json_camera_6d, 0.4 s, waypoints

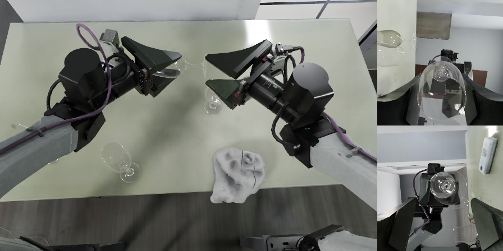R 53 -116 563, -72 -62 33, 5 43 90, 81. L -33 -133 577, 74 -57 36, 9 -45 -89, 52. Camera 718, 2 -37 -93
{"right": {"position": [0.053, -0.116, 0.563], "rotation": [0.697, -0.663, 0.274, 0.051, 0.427, 0.903], "gripper": 0.081}, "left": {"position": [-0.033, -0.133, 0.577], "rotation": [-0.667, -0.689, 0.284, 0.088, -0.451, -0.888], "gripper": 0.052}}

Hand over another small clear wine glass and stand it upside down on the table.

{"right": {"position": [0.027, -0.145, 0.547], "rotation": [0.712, -0.645, 0.279, -0.018, 0.381, 0.924], "gripper": 0.082}, "left": {"position": [-0.036, -0.143, 0.545], "rotation": [-0.678, -0.686, 0.263, 0.023, -0.377, -0.926], "gripper": 0.012}}
